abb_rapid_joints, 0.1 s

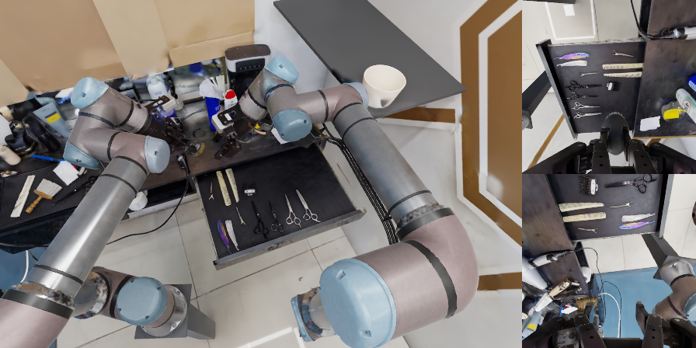R joints 106 -93 96 -96 -53 -82, 381 109 372, -11 60 -79, -98 -18 1, 58. L joints 75 -108 114 -115 -120 56, 412 198 347, 15 -56 -82, 97 25 0, 21. Camera -134 -2 1035, 54 -2 -84, -3 -100 1
T_ROB_R: MoveAbsJ [105.8,-93.5,95.7,-95.9,-52.9,-82.4], vmax, fine, tool0;
T_ROB_R: g_MoveTo 57.9;
T_ROB_L: MoveAbsJ [75.4,-108.3,113.9,-114.5,-119.8,56.5], vmax, fine, tool0;
T_ROB_L: g_MoveTo 21.2;

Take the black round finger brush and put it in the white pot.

T_ROB_R: g_MoveTo 58.1;
T_ROB_L: MoveAbsJ [71.1,-113.7,118.4,-115.0,-122.1,55.9], vmax, fine, tool0;
T_ROB_L: g_MoveTo 0.5;
